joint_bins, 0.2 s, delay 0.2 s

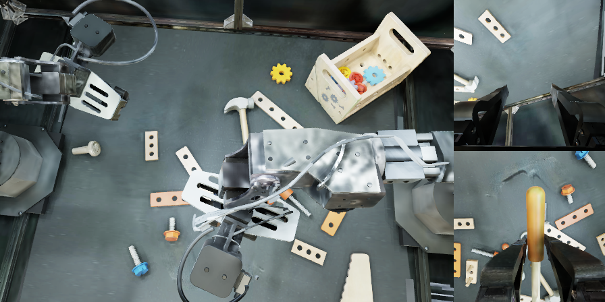R joints 6 11 -11 13 79 -68, -90 -21 208, -24 13 -96, 30 95 6, 18. L joints 13 -24 41 26 61 -62, 138 228 166, 42 -15 -90, 43 90 5, 60. Camera -122 -21 711, 29 3 -96, 9 -100 0

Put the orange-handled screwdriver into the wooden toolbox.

120 121 137 130 127 125 21 128 128 128 128 128 128 255
